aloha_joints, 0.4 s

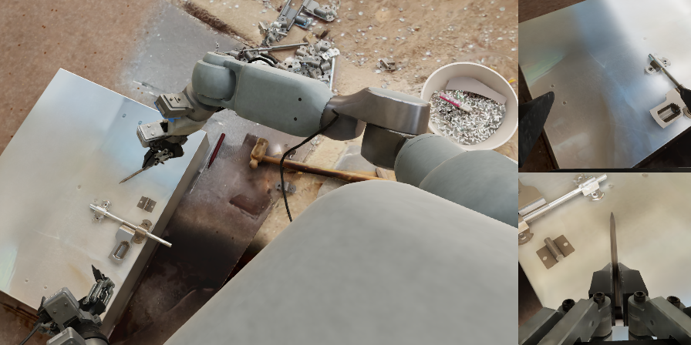R joints -30 67 -13 53 1 -6 -55, 534 -53 125, 15 67 -73, 98 -22 0, 5. L joints 93 -77 -28 -116 -10 30 1, 412 203 231, 80 -12 -59, -14 -99 1, 101. Camera 88 17 1200, 23 -22 -95, -68 -73 0
[1.620, -1.336, -0.489, -2.016, -0.178, 0.515, 0.019, 1.00, -0.530, 1.171, -0.227, 0.933, 0.012, -0.099, -0.966, 0.05]

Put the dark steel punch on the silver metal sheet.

[1.620, -1.336, -0.489, -2.016, -0.178, 0.515, 0.019, 1.00, -0.511, 1.210, -0.234, 0.843, 0.006, -0.060, -0.956, 0.00]
